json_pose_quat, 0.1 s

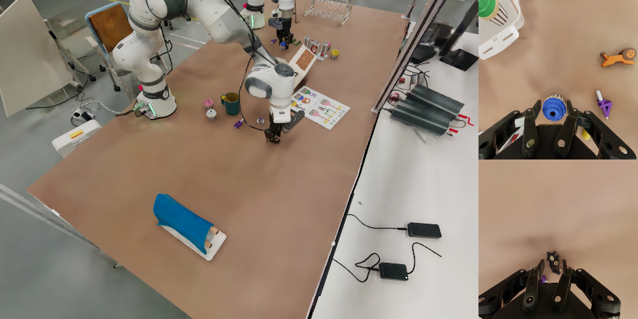R 616 -448 28, 0 0 -100, -22 -98 0, 46. L 325 308 22, 7 -4 -100, -88 47 -9, 61. Camera 861 -1148 858, -32 50 -81, 86 50 -3
{"right": {"position": [0.616, -0.448, 0.028], "rotation": [0.002, 0.994, -0.109, 0.001], "gripper": 0.046}, "left": {"position": [0.325, 0.308, 0.022], "rotation": [0.021, -0.513, 0.857, -0.038], "gripper": 0.061}}

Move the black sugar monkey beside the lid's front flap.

{"right": {"position": [0.620, -0.447, 0.017], "rotation": [0.003, 0.994, -0.110, 0.000]}, "left": {"position": [0.323, 0.312, 0.023], "rotation": [0.024, -0.513, 0.857, -0.042], "gripper": 0.052}}
